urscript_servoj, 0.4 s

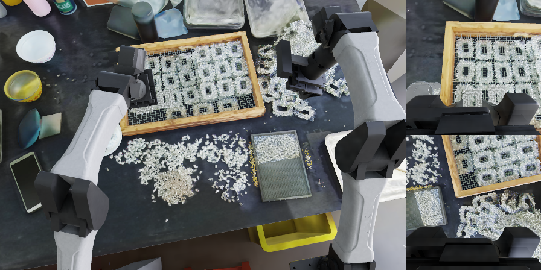R joints -7 141 141 -87 -16 -83, 472 -357 82, 6 26 -96, 97 -24 0, 45. L joints -22 149 139 -53 -10 -18, 538 109 31, 49 -1 -87, -1 -100 1, 46. Camera 144 -8 763, 34 -5 -94, -18 -98 -1
servoj([-0.1135, 2.4665, 2.4561, -1.5271, -0.2719, -1.4434]) # right
rq_move(100) # right
servoj([-0.3771, 2.5925, 2.4241, -0.9214, -0.1715, -0.3208]) # left
rq_move(97) # left

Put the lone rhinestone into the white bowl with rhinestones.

rq_move(101) # right
servoj([-0.3778, 2.5755, 2.4050, -0.9102, -0.1795, -0.3174]) # left
rq_move(1) # left
